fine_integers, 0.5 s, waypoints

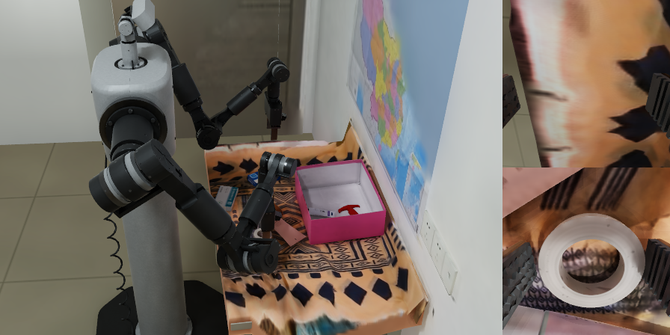R 370 -64 19, -1 0 -100, 0 -100 0, 64. L 477 436 101, -1 0 -100, 2 -100 0, 80. Camera 125 -1554 1310, 11 82 -56, 99 -13 0
37044,-6373,1923,-31412,16,98,6435,47665,43628,10067,31401,308,-228,8000

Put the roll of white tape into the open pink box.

37057,-6410,1905,-31422,7,115,1682,47695,43632,10067,31402,308,-211,8000
